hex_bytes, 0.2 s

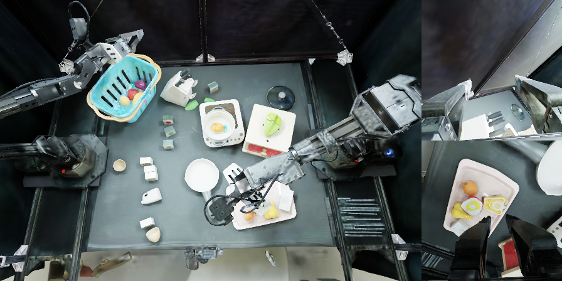R 93 752 120, 0 100 0, -62 0 78, 21. L -232 558 552, 58 5 81, 67 -60 -45, 68. Camera 872, -1 93 36, 100 1 0

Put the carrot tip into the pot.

8846F98727FF8175804CB800800800800800800000
